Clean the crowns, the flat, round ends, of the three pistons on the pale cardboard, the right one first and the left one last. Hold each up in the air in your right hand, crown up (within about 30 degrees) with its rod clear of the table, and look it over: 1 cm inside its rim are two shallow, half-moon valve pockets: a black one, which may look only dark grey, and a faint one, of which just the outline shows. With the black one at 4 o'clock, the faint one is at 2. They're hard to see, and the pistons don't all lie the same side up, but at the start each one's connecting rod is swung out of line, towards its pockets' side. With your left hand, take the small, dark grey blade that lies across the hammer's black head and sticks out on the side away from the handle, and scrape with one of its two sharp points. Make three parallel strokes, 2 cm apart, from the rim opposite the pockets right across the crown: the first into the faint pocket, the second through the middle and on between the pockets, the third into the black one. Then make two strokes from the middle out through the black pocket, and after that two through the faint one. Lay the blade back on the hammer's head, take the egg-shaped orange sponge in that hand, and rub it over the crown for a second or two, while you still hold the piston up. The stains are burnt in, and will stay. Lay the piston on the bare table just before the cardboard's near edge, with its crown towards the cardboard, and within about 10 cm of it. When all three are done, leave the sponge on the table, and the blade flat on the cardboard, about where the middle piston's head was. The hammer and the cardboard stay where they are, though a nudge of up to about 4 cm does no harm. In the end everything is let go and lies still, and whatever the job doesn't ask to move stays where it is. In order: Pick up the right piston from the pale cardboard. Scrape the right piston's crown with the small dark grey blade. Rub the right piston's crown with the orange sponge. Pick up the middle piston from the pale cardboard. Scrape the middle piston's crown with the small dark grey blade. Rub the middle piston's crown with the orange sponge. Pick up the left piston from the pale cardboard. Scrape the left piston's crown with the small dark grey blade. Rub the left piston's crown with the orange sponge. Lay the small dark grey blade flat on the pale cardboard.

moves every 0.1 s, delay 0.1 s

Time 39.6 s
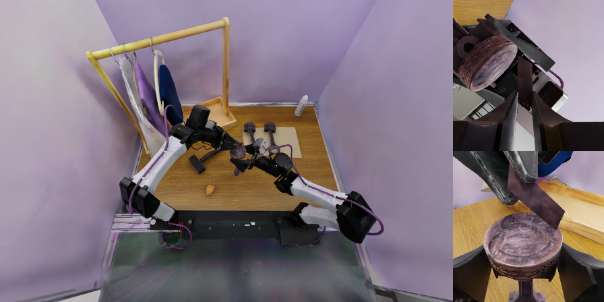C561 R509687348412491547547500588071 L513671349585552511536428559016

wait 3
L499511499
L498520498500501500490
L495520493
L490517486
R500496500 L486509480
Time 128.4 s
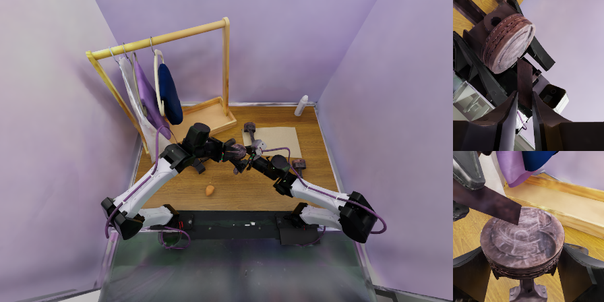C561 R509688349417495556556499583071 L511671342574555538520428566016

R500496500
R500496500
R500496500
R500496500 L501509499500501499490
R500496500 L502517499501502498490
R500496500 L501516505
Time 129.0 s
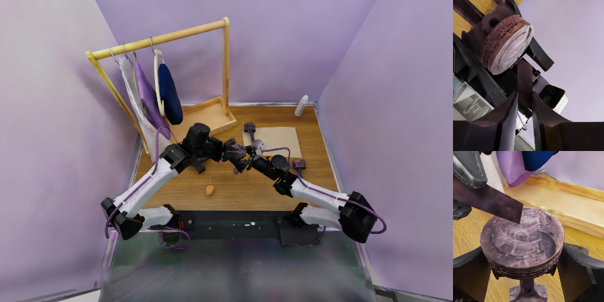C561 R509689349417496556556499583071 L511672342574555539519427566016

R500495500 L500508510
R499493500502499502490 L500506514
R499493500502499502490 L500506518
R499492499502499502490 L500506521
R498492499502499503490 L499505523
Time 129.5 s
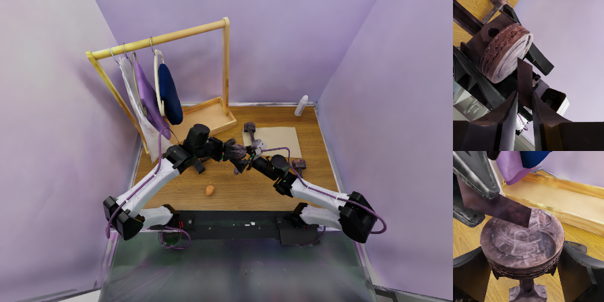C561 R509690349418497557557499582071 L512674345576552538518425564016

R498491498503498503490 L498499518
R498490498503498503490 L497494513
R498490499503499503490 L497486506
R499491500503500503490 L496481502
R500493501502501502490 L496485492
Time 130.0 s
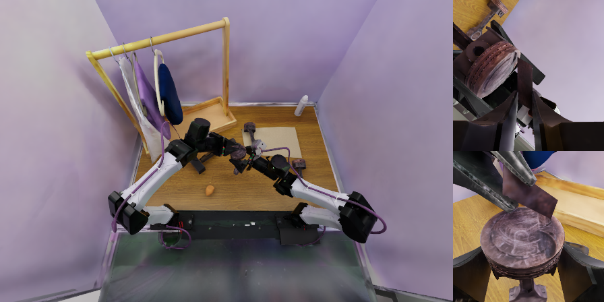C561 R509689349417496556556499583071 L513673349576552538519426564016

R500494501 L497493484
R500495501 L497502476497500502490
R500496501 L497503471
R500496501 L496514477497499501490
R500496501 L496524488497498501490
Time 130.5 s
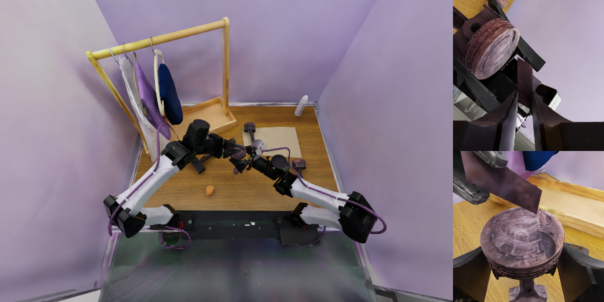C561 R509689349417496556556499583071 L512669344577552538519425563016

R500496501 L497523503497498502490
R500496500 L500513513
R500493500 L500507519
R499493500 L500507522
R498493498502498502490 L499506525
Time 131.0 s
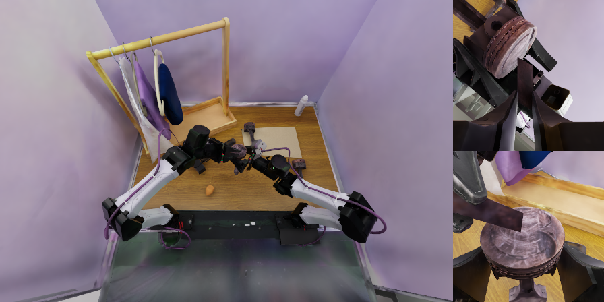C561 R510689350418497558558499582071 L512674343577552538519425564016

R498492498502498503490 L498505525
R498491498503498503490 L497499518
R498491498503498503490 L497494512
R498491499503498503490 L496487506
R499492500502499503490 L496481502
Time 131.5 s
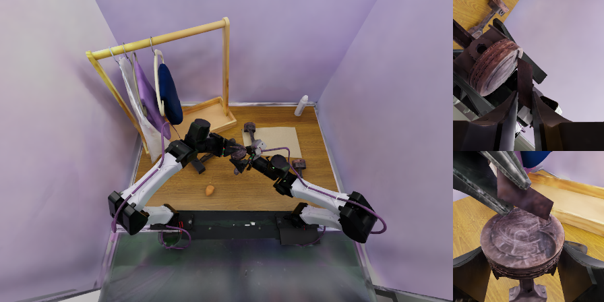C561 R509689349417497556556499583071 L513674349577552538519426564016

R500494501 L495484502
R501496502 L495491502
R501496502 L496500503498499502490
R501496502 L496502503497499502490
R501496502 L496501503
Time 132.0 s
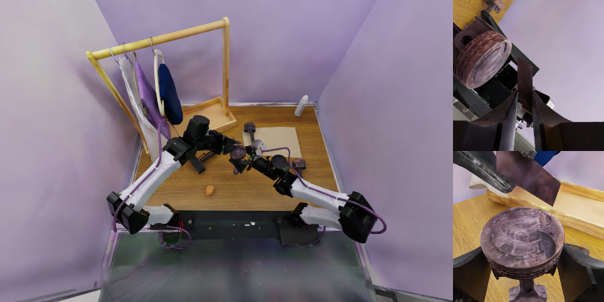C561 R509688348417495555555499583071 L513669349577552538519425564016

R501496502 L497501504
R501496502 L497500503
R501496502 L499498502
R501496502 L499498500
R501496501 L500498499
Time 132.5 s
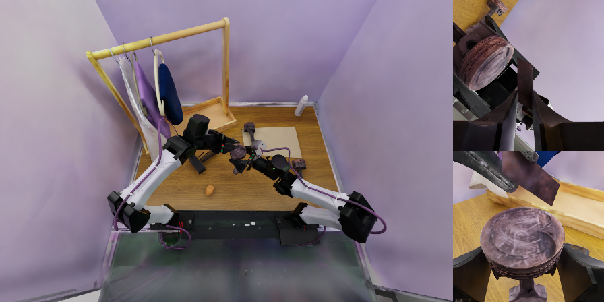C561 R509688348417495555555499583071 L512670350575554538519427566016

R501496501
R501496501
R500496501
R500496501 L498498494
R500496501 L495497489
R500496501 L489495476
R500497500 L482492464
R500497500 L482494462
R500497500 L478500460500501502490
